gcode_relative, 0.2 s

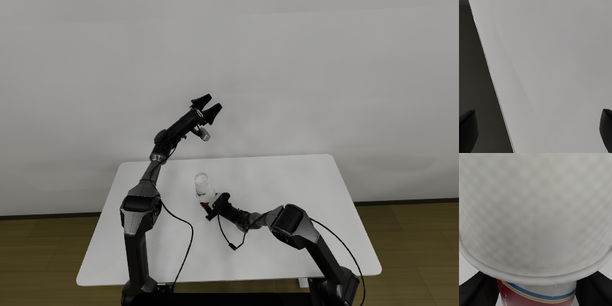R 367 132 66, 61 74 -28, 77 -64 -1, 57. L 551 74 464, 45 -80 39, 89 38 -25, 98. Camera -62 19 923, 63 0 -78, -3 -100 -3

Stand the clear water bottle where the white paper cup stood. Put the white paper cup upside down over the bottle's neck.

T1 G91 G1 X0.1 Y0.5 Z-2.5 A0.1 B-0.3 C0.2 S53.2
T2 G91 G1 X0.0 Y0.0 Z0.0 A0.0 B0.0 C0.0 S99.4
